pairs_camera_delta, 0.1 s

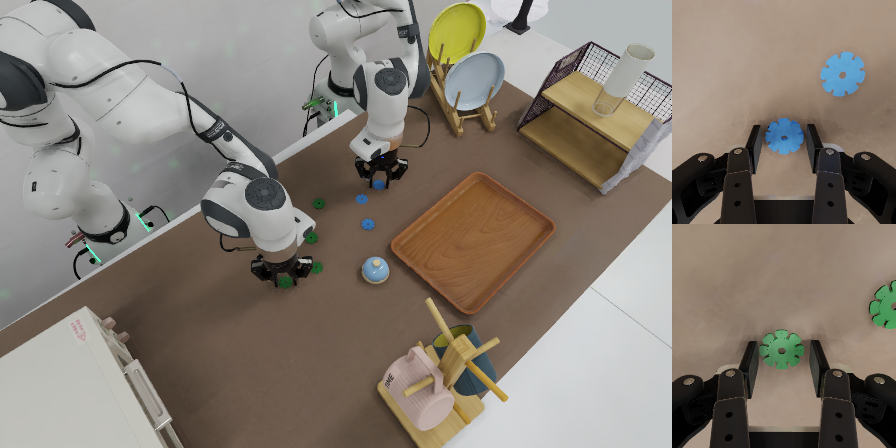R -120 137 1046, 1 55 83, 100 -6 3, 42. L 119 -113 1211, 1 56 83, -100 -7 6, 42. Camera 957, -1 -55 -83

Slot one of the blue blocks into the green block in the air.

R: position x=+2 y=+2 z=+1 rotation rx=-0.2 ry=+0.0 rz=+0.3 grip=+1 | L: position x=-1 y=+1 z=+2 rotation rx=+0.0 ry=-0.1 rz=+0.0 grip=-1
